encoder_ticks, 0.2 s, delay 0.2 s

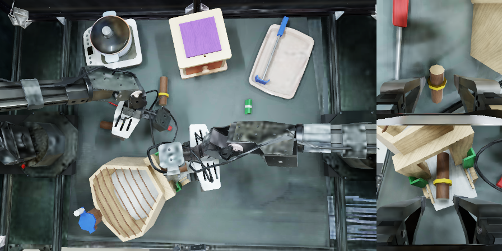R joints -2 13 13 32 39 -30, -58 24 118, -32 46 -83, 95 19 -26, 40. L joints 22 14 29 -12 72 41, 54 226 38, -35 33 -88, -89 17 42, 46. Camera -1 5 702, 9 3 -100, 0 -100 -3
2021,2197,2192,2411,2487,1708,40,2294,2209,2377,1907,2868,2517,46

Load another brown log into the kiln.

2021,2202,2191,2412,2487,1706,40,2294,2226,2391,1901,2837,2517,46
